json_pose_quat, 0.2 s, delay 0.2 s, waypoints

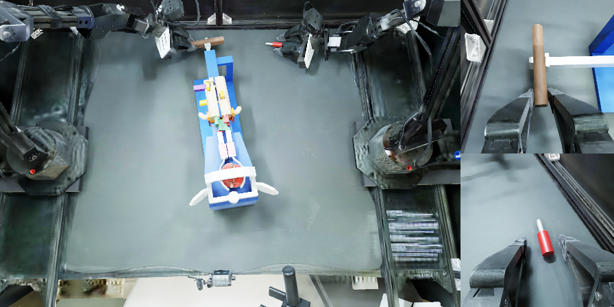R 356 -182 11, 28 87 -40, 95 -31 0, 35. L 331 81 51, 10 -76 -64, -98 -18 7, 13. Camera -198 -18 812, 25 -1 -97, -2 -100 1
{"right": {"position": [0.356, -0.182, 0.011], "rotation": [0.325, -0.676, -0.490, -0.443], "gripper": 0.035}, "left": {"position": [0.331, 0.081, 0.051], "rotation": [0.296, 0.706, -0.566, 0.306], "gripper": 0.013}}

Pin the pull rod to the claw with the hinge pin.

{"right": {"position": [0.357, -0.183, 0.011], "rotation": [0.322, -0.679, -0.488, -0.445], "gripper": 0.030}, "left": {"position": [0.331, 0.082, 0.049], "rotation": [0.295, 0.704, -0.569, 0.308], "gripper": 0.000}}
